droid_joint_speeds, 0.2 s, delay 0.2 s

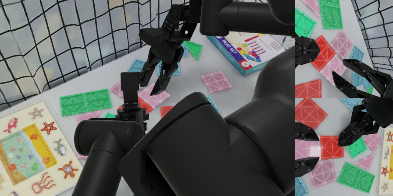R joints -48 -27 61 -78 3 27 65, 491 -26 49, -5 48 -87, 99 12 2, 40. L joints -18 37 -48 -108 50 41 23, 454 52 25, 62 -38 -69, -52 -85 1, 0. Camera -108 381 872, 53 -36 -77, -56 -83 0

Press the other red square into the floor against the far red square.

[0.15, 0.06, -0.19, 0.19, -0.20, -0.29, -0.12, 1.00, -0.08, -0.20, 0.15, -0.11, 0.52, 0.63, 0.52, 0.63]
